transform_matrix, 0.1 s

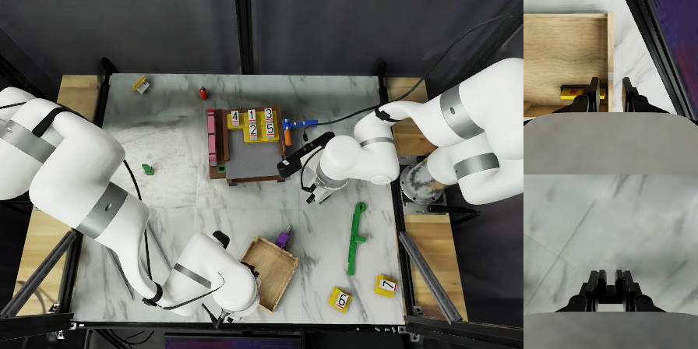R -46 -232 48, -4 -1 -100, 61 -79 -2, 24. L -317 -22 72, -1 0 -100, -87 50 1, 26. Camera -317 -66 991, 33 1 -94, 1 -100 0
right matrix: 0.790 0.612 -0.039 -0.046 0.612 -0.791 -0.006 -0.232 -0.035 -0.019 -0.999 0.048; gripper: 0.024
left matrix: -0.499 -0.867 -0.009 -0.317 -0.867 0.499 -0.002 -0.022 0.007 0.007 -1.000 0.072; gripper: 0.026

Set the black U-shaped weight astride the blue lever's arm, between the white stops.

right matrix: 0.901 0.414 -0.128 -0.034 0.421 -0.906 0.035 -0.227 -0.102 -0.085 -0.991 0.069; gripper: 0.000
left matrix: -0.499 -0.866 -0.008 -0.317 -0.867 0.499 -0.002 -0.021 0.005 0.006 -1.000 0.064; gripper: 0.027
